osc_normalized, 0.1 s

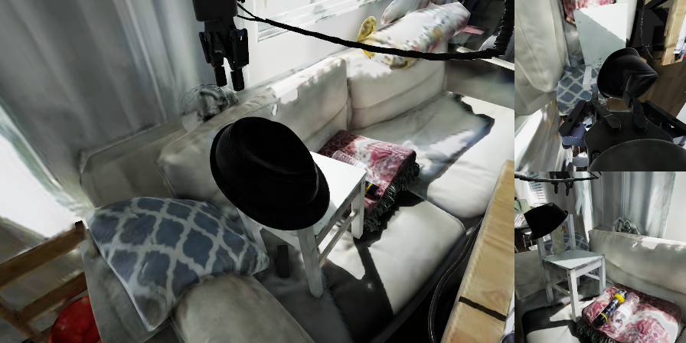R 662 237 599, -19 11 -98, -96 18 21, 60. Camera 272 573 842, 51 -51 -69, -75 -66 -6

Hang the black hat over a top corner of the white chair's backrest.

[0.000, 0.000, 0.000, 0.000, 0.000, 0.000, -0.36]
